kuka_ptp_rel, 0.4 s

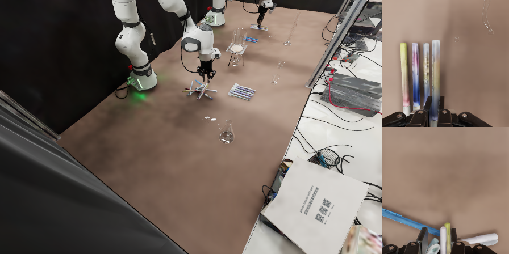R joints 22 9 5 -151 1 161 -68, 379 -326 56, 0 0 -100, 100 6 0, 32. L joints 1 8 6 -155 -1 163 5, 398 585 44, 0 0 -100, 5 -100 0, 11. Camera 886 -1148 840, -38 45 -81, 82 56 -8

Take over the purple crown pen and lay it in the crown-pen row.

R: PTP_REL {A1 0.14, A2 0.97, A3 -0.15, A4 0.15, A5 -0.14, A6 0.80, A7 0.11}
R: GRIP(32.3)
L: PTP_REL {A1 0.22, A2 1.76, A3 -0.40, A4 0.03, A5 -0.61, A6 1.72, A7 0.42}
L: GRIP(0.0)
